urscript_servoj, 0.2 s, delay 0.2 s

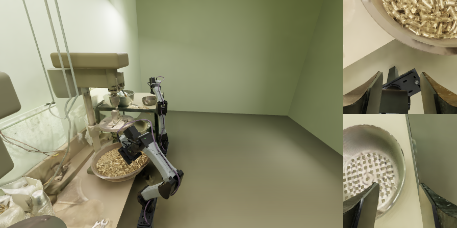R joints -62 96 129 -61 27 24, 133 -713 438, -3 -91 -41, -98 12 -18, 45. L joints -32 45 83 -85 -1 -5, 110 251 311, 59 -36 -72, -47 -88 5, 44. Camera -208 964 926, 10 -91 -39, -99 -10 0
servoj([-1.0824, 1.6739, 2.2591, -1.0604, 0.4747, 0.4265]) # right
rq_move(122) # right
servoj([-0.5602, 0.7812, 1.4555, -1.4759, -0.0116, -0.0792]) # left
rq_move(127) # left

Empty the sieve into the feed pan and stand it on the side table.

halt
